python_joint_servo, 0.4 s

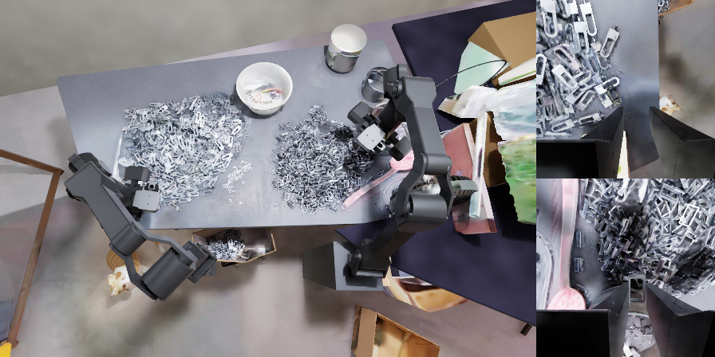R joints -4 108 96 -79 0 -137, 349 -255 131, -2 1 -100, 73 68 -1, 11. L joints 48 81 60 -70 -1 142, 149 399 104, -2 0 -100, -100 7 2, 21. Camera -1 49 860, 30 0 -95, 1 -100 1
right.servo_j([-0.076, 1.885, 1.671, -1.377, -0.007, -2.398])
right.gripper.move(0.011)
left.servo_j([0.834, 1.408, 1.047, -1.221, -0.012, 2.480])
left.gripper.move(0.021)

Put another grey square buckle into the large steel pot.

right.servo_j([-0.245, 2.192, 2.082, -1.473, 0.003, -2.566])
right.gripper.move(0.000)
left.gripper.move(0.022)
